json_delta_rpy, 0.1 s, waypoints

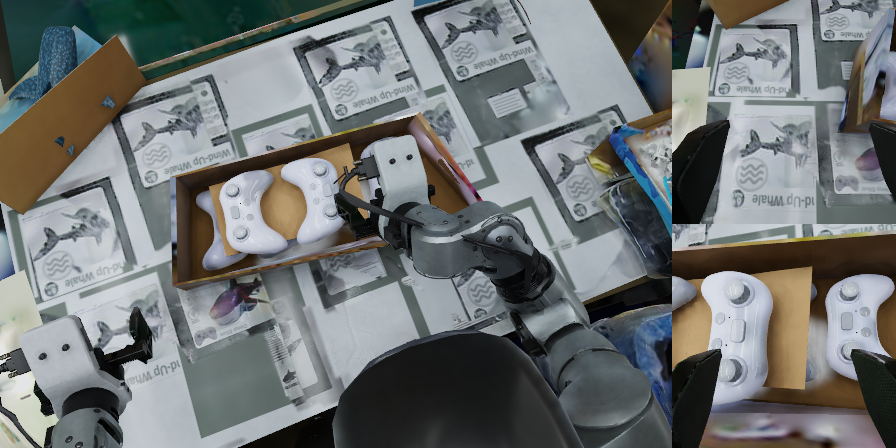R 312 -52 133, 67 18 -72, 1 -97 -23, 71. L 239 286 174, 78 5 -62, 5 -100 -2, 81. Camera 113 56 771, 26 -9 -96, -30 -95 0

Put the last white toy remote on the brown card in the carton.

{"right": {"position": {"x": -10.4, "y": -41.3, "z": 11.8}, "rotation": {"roll": -0.7, "pitch": -6.6, "yaw": 1.9}, "grip": 0.93}, "left": {"position": {"x": 0.3, "y": 0.4, "z": 0.5}, "rotation": {"roll": -0.2, "pitch": -0.1, "yaw": -0.2}, "grip": 1.00}}
